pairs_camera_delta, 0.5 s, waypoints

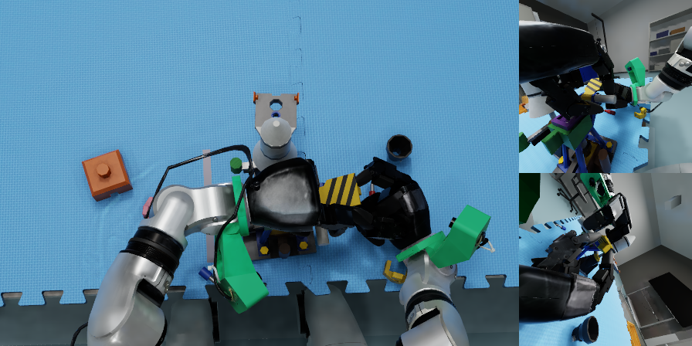R 120 31 935, -84 -14 -53, 0 -97 25, 26, tips -3 66 134, -3 100 132, -43 38 56. L 77 70 935, 44 19 88, -90 4 44, 25, tips 11 -71 132, 9 -99 133, -37 -38 67. Camera 1040, 0 -29 -96

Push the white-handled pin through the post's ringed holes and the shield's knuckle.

R: position x=+0 y=+0 z=+0 grip=+7 thumb thumb_x=+0 thumb_y=+0 thumb_z=+0 index index_x=+0 index_y=+0 index_z=+0 middle middle_x=+0 middle_y=+0 middle_z=+0 | L: position x=+4 y=+10 z=-4 rotation rx=-0.7 ry=+1.0 rz=+2.6 grip=+13 thumb thumb_x=+0 thumb_y=+2 thumb_z=+1 index index_x=-1 index_y=-3 index_z=+1
